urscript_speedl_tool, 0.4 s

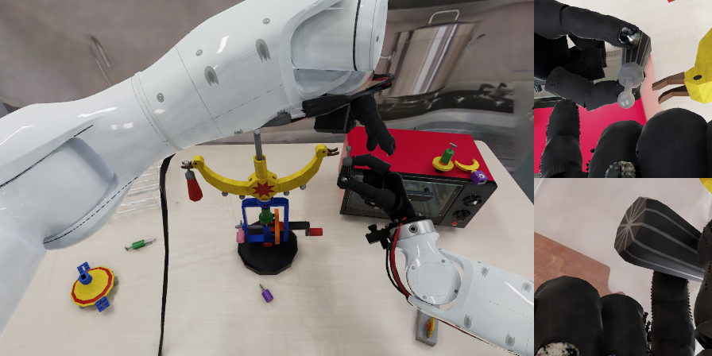R 143 411 406, -88 -45 16, -18 1 -98, 16, tips 0 -141 190, 4 -168 185, -4 -127 90, 6 -125 86, 10 -127 69. L 161 325 367, 44 75 -49, -3 56 83, 50, tips -40 127 192, -31 185 187, -11 134 94, -1 132 80, 10 126 67. Camera 697, -2 72 69, 100 3 0

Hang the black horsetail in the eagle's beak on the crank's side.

speedl(in_tool([0.004, -0.010, 0.006, 0.03, -0.08, 0.03]), a=5) # right
rq_move(255) # right
set_thumb([0.000, 0.000, 0.000]) # right
set_index([0.000, 0.000, 0.000]) # right
set_middle([0.000, 0.000, 0.000]) # right
set_ring([0.000, 0.000, 0.000]) # right
set_little([0.000, 0.000, 0.000]) # right
speedl(in_tool([-0.027, 0.030, 0.005, 0.02, 0.06, -0.11]), a=5) # left
rq_move(109) # left
set_thumb([0.000, 0.000, 0.000]) # left
set_index([0.000, 0.000, 0.000]) # left
set_middle([0.000, 0.000, 0.000]) # left
set_ring([0.000, 0.000, 0.000]) # left
set_little([0.000, 0.000, 0.000]) # left
